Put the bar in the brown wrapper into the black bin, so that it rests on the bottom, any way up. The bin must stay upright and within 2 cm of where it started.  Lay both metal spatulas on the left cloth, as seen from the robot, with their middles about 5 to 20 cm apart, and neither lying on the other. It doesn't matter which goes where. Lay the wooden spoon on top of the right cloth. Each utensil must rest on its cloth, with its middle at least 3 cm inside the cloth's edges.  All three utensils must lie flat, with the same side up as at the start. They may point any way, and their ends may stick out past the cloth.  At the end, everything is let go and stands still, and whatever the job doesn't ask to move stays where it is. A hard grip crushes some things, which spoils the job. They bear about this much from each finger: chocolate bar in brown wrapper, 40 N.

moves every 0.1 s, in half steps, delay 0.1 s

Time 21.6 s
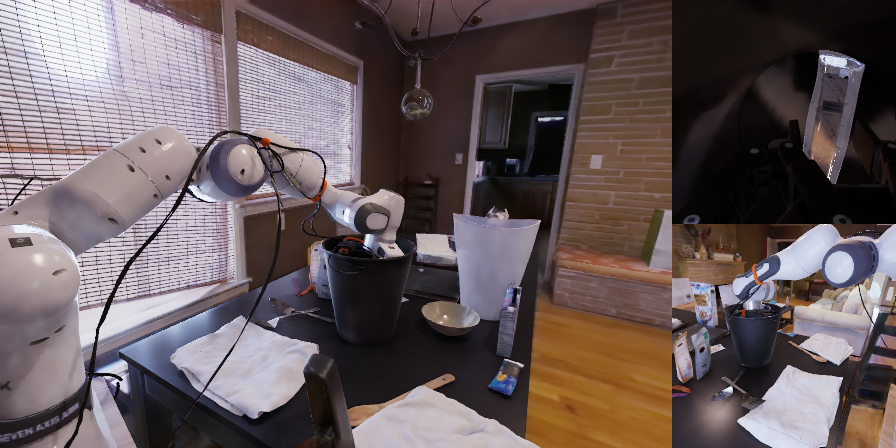C512 R519614482477597499525507597044e445511411

R504506497
R506504497
R504502497
hold
hold
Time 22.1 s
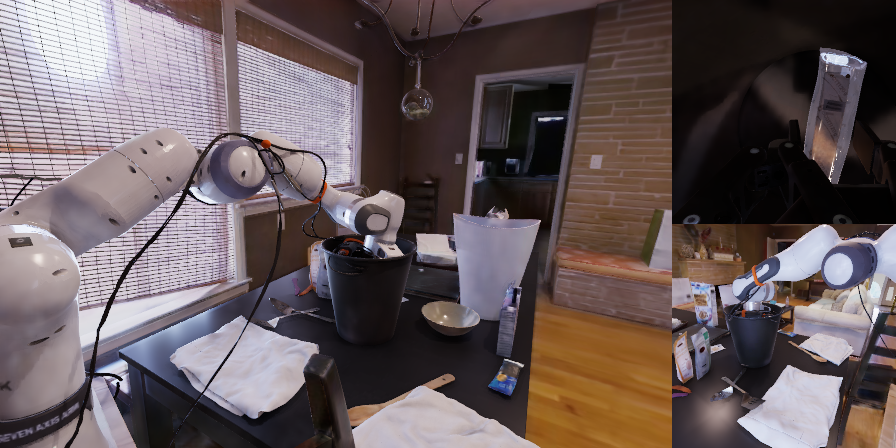C512 R520615481477597498525508596044e445512411

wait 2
R500472500500500500493
R500444500500500500493
R498400500
R496364499
R493338497504502497500
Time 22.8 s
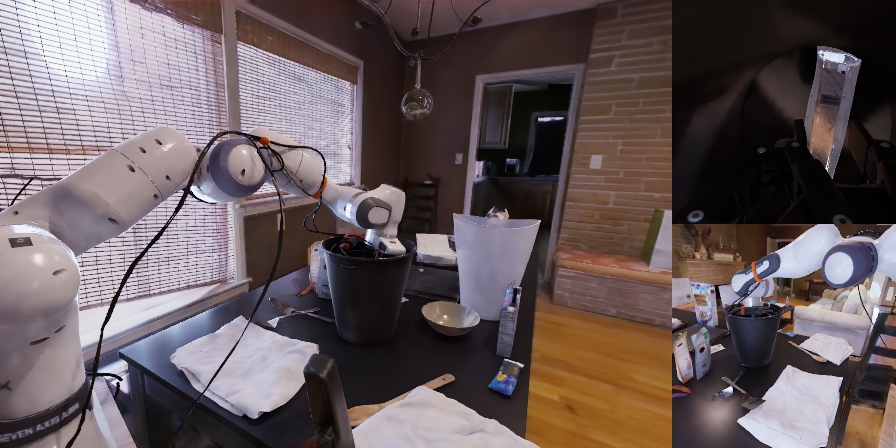C512 R521609482477597498525508596037e445510411

R491328495506502497500
R489330493505504495500
R485336494507504495500
R481342497507504493500
R476346499509506491500
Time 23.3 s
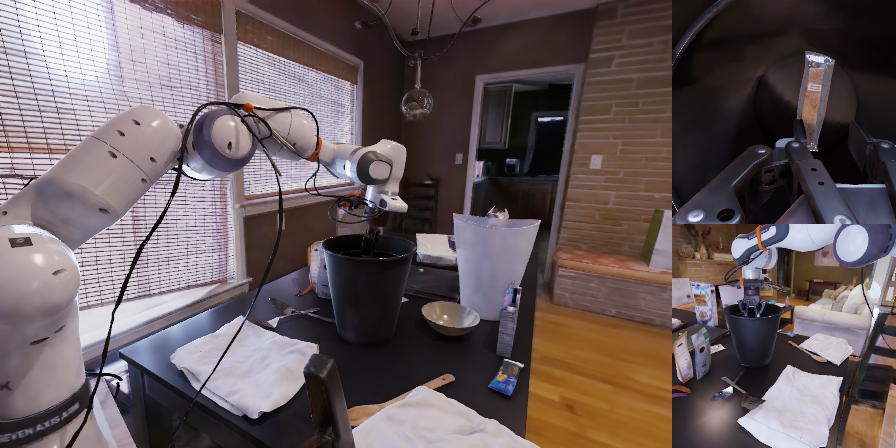C512 R522578482481598501527504596037e441498406

R447362510506506487500
R420374518502508486500
R394414521498508486500
R384448523496508486500
R386474520496506488500
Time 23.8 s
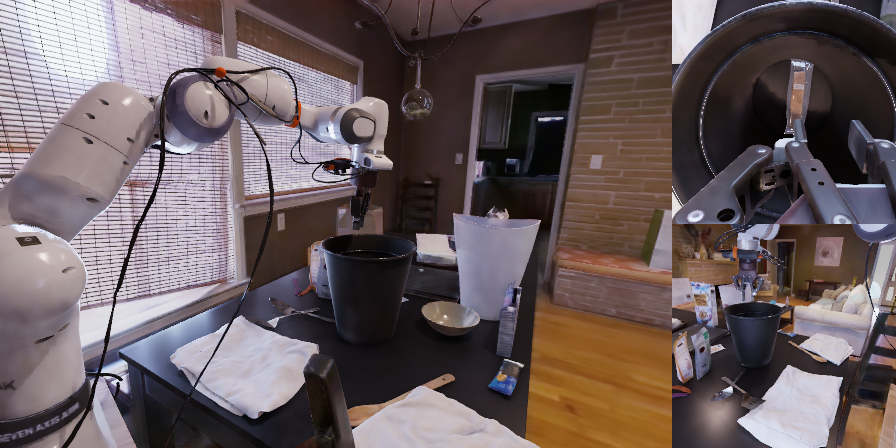C512 R514553487490599503532500595037e432486403

R416494508499504492500
R420504507499504492500
R420508507499504490500
R409508513498506488500
R421506511501504492500
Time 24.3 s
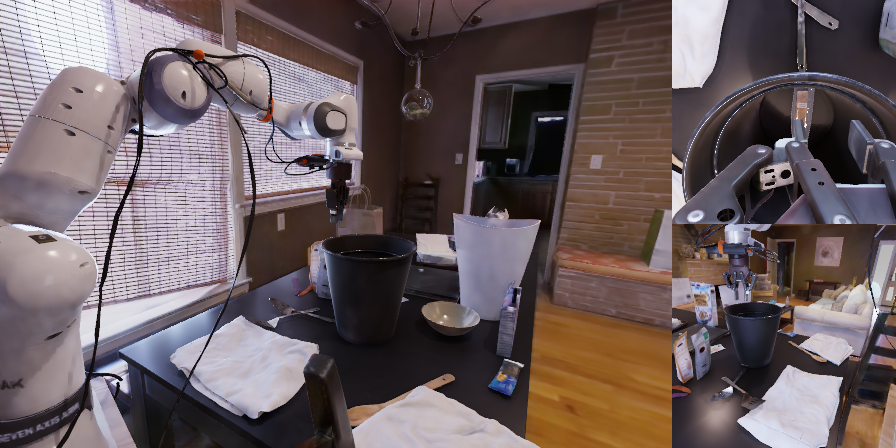C512 R499551492496600499535502593037e422479401

R415510512501502492500
R415518512501502490500
R407526515498504488500
R423522511501502492500
R427538510501502492500
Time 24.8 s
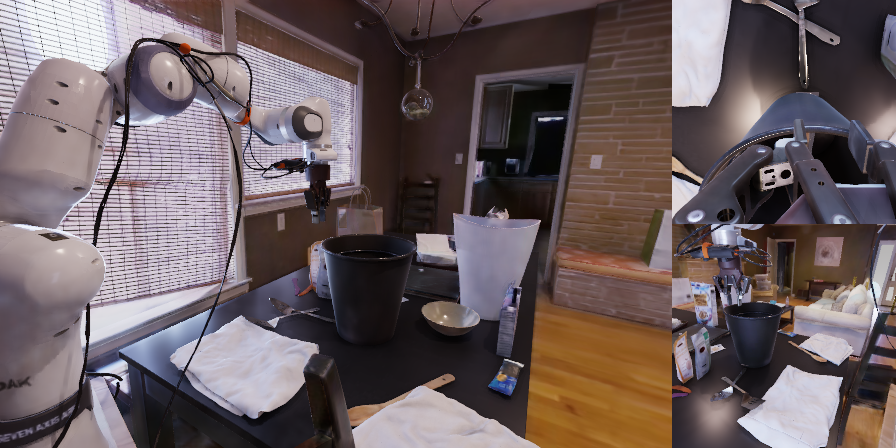C512 R485553497503600495539503592037e415475401

R434552507503502493500
R432568508501502492500
R444554502
R452564501
R462574499503500495500
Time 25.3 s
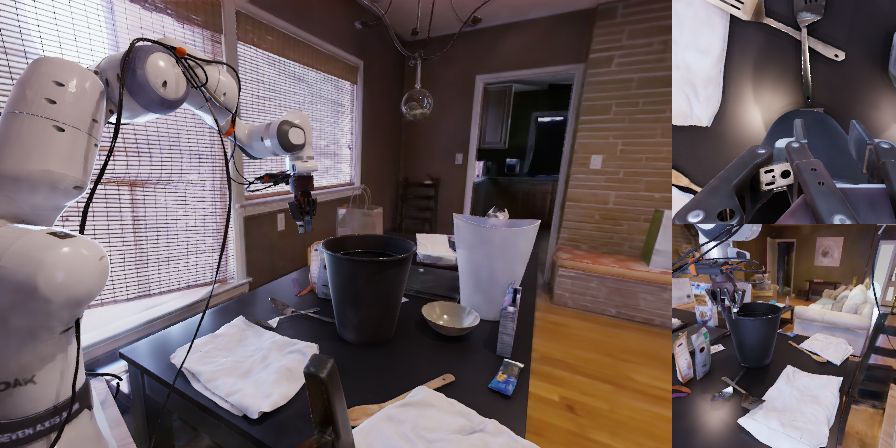C512 R476562500508599492541504591037e411475402

R467588499505500495500
R473574498
R476580499
R480584501
R482596501504498497500
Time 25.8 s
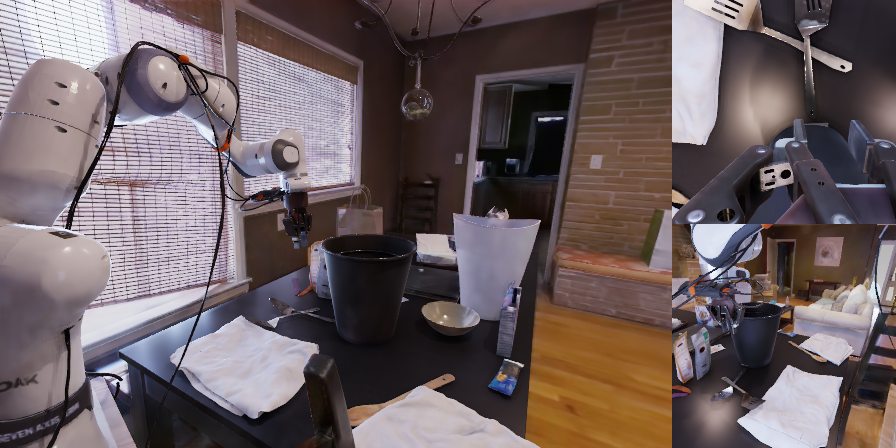C512 R473575500510599492542503591037e410476403

R484578500
R484582502
R484584502
R484594502506498497500
R484576500
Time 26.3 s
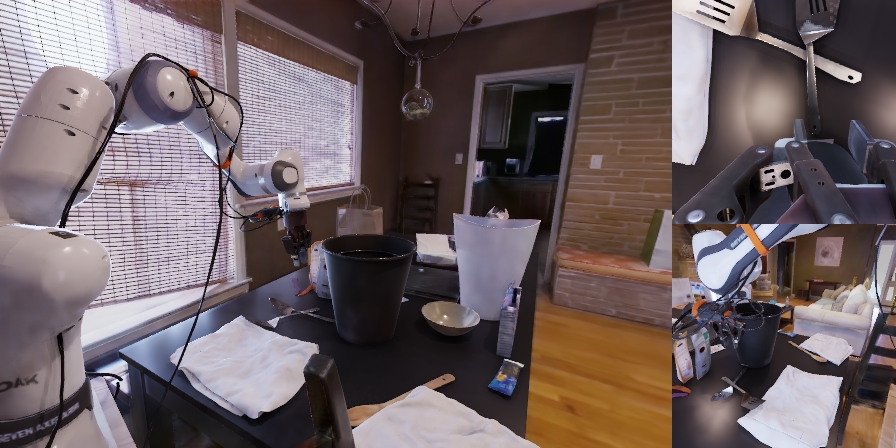C512 R472589500511599492543503590037e410479407

R486582500
R488584500
R488588500504498499500
R488576500
R492568499
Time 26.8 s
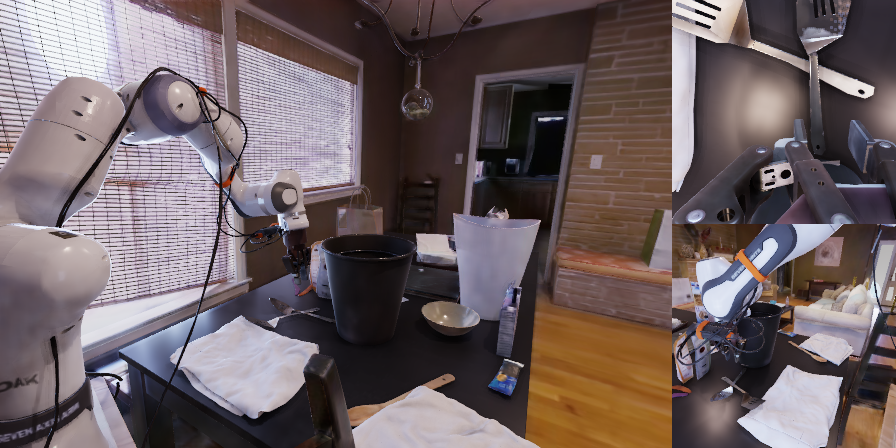C512 R472604500513599492543502590037e411484412

R494558499
R496550499506500501500
R496544499506500501500
R494538499506500501500
R492532499507500503500
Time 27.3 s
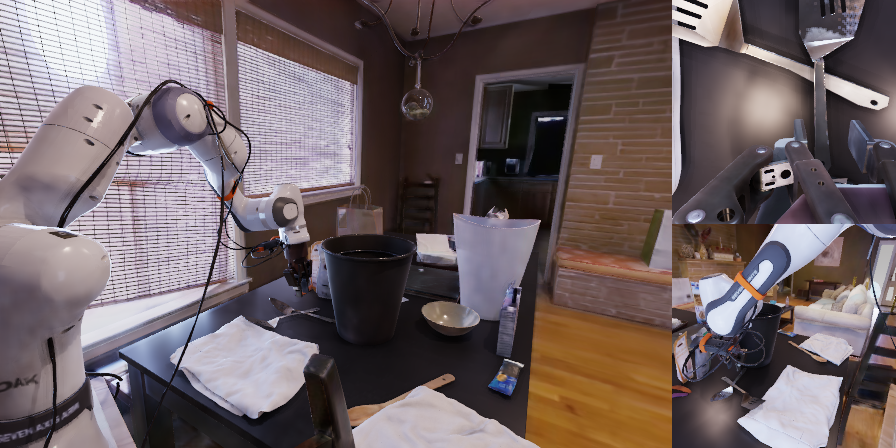C512 R474614499514599491543502590037e412488416

R492528501507500503500
R492526501507500503500
R490526501507500503500
R490526503507498503500
R488520504507498503500
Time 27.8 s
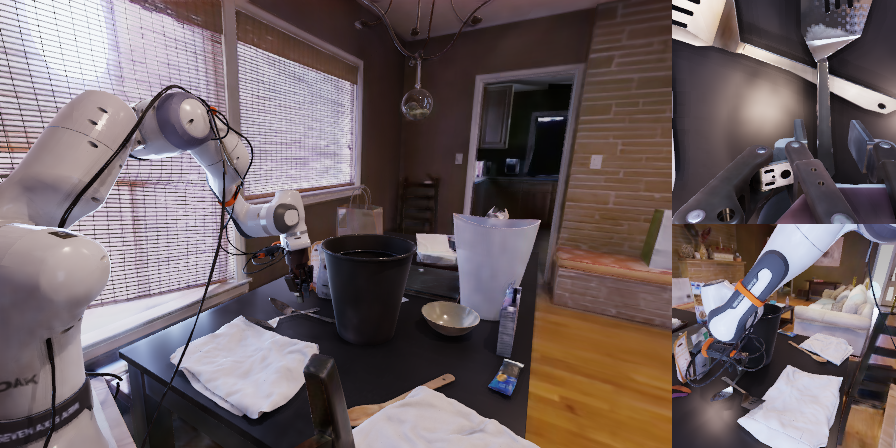C512 R475618498514599491543502590037e413490417

R488516504507498503500
R488510504507498503500
R488506504507500503500
R488506504507500503500
R488506504507500503500
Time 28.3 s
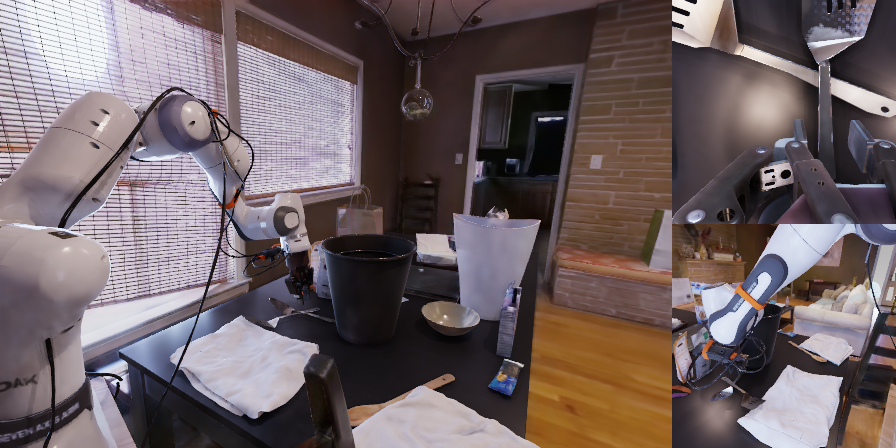C512 R475620498514599491543502590037e413491418

R488506502507500503500
R488504498
R491502495
R493496495
R495494497
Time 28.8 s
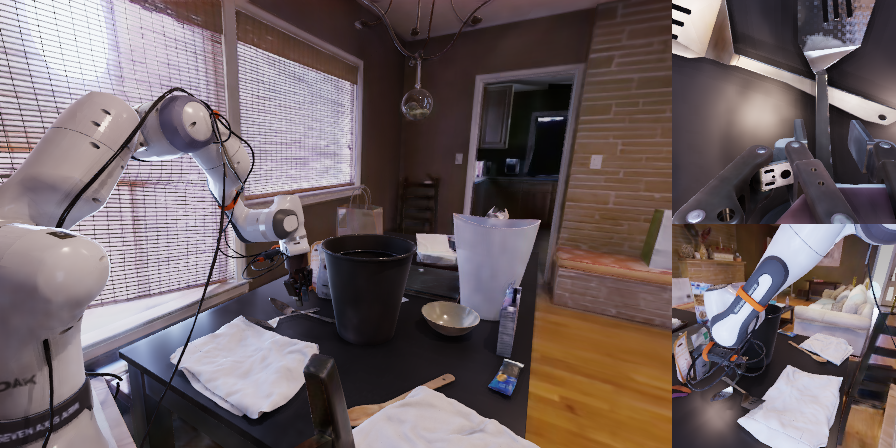C512 R474621499514599494543500590037e414491418

R498492498
R498492498
R498492498
R497496496
hold
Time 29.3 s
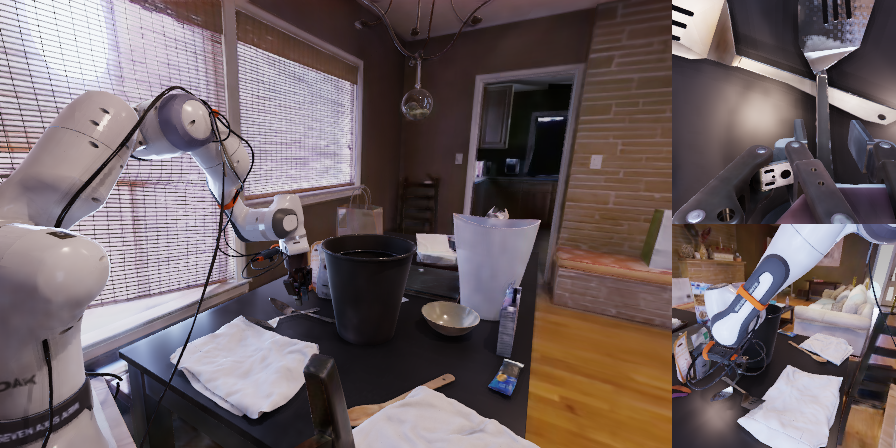C512 R473620499513599494543499590037e414490417

hold
hold
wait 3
R506504501500498498500
R510508501497496496500
R512512500
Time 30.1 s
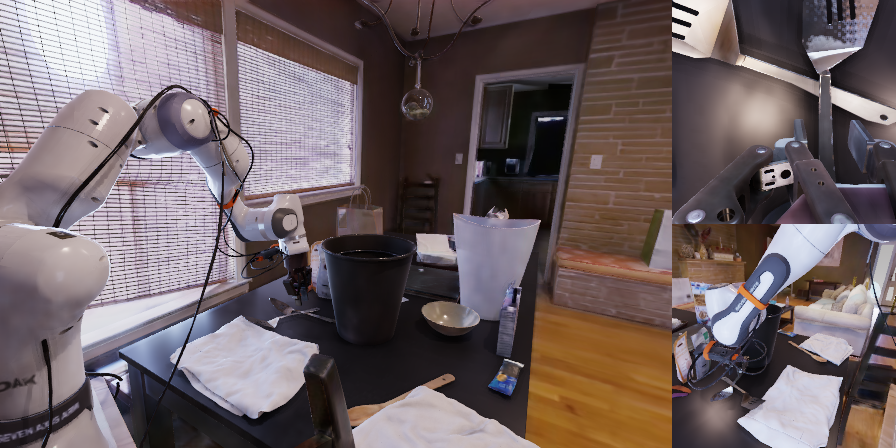C512 R473620499513599494542500591037e414490417

R516516498497496494500
R522520497497496492500
R524520499497494492500
R528522500497494490500
R530524500496494488500
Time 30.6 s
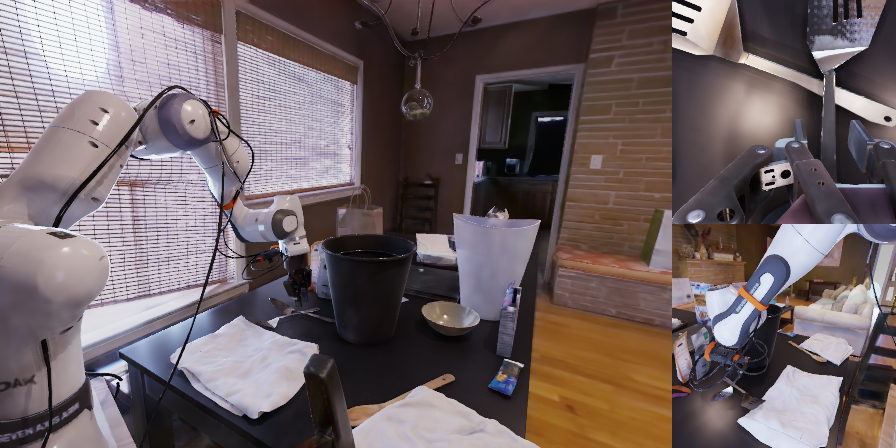C512 R473621498513599494541500591037e414490417

R531522502496494488500
R531522502496494488500
R533522503496494486500
R531520506496494486500
R531522506496492486500
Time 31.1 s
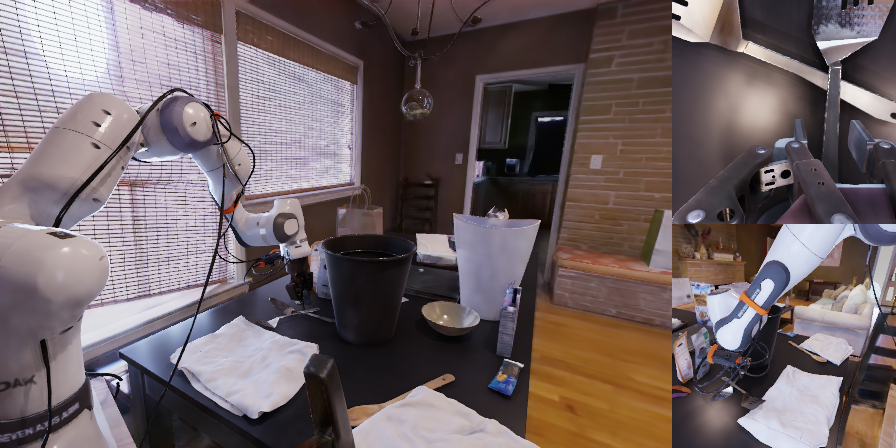C512 R475624497516598493539501592037e414491418

R531522508496492486500
R529522508496494486500
R529522508496494486500
R530522510496494486500
R530520510496494486500
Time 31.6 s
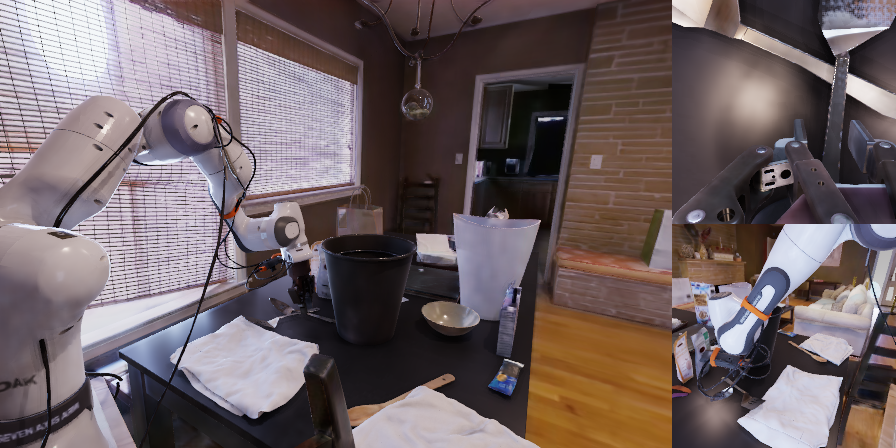C512 R478626496519598492537501593037e414493419

R530522512496494486500
R532522512496494486500
R530522514496494488500
R528522514496494488500
R526524514496494488500
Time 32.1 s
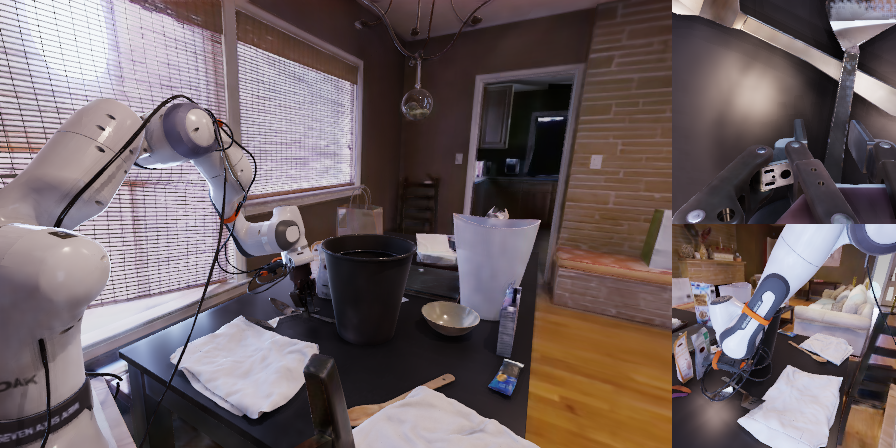C512 R479629495521597491535501594037e414495420

R524524515496496488500
R524522515499496490500
R522522515499496490500
R522522515499496490500
R522522515499498490500
